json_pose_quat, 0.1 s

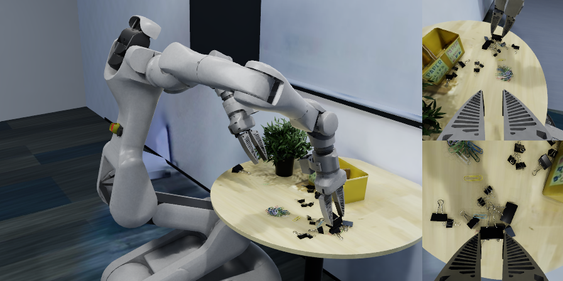R 314 -410 53, 25 -4 -97, 94 24 23, 47. L 230 -87 149, 20 -56 -80, -94 -35 1, 40. Base. Camera -653 -1492 819, 41 84 -34, 90 -44 0
{"right": {"position": [0.314, -0.410, 0.053], "rotation": [0.110, 0.614, 0.779, 0.064], "gripper": 0.047}, "left": {"position": [0.230, -0.087, 0.149], "rotation": [0.184, 0.782, -0.538, 0.254], "gripper": 0.040}, "base": [0.000, 0.000, 0.000]}

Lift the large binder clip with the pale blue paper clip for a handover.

{"right": {"position": [0.314, -0.409, 0.054], "rotation": [0.142, 0.607, 0.779, 0.069], "gripper": 0.044}, "left": {"position": [0.235, -0.097, 0.158], "rotation": [0.184, 0.778, -0.542, 0.260]}}
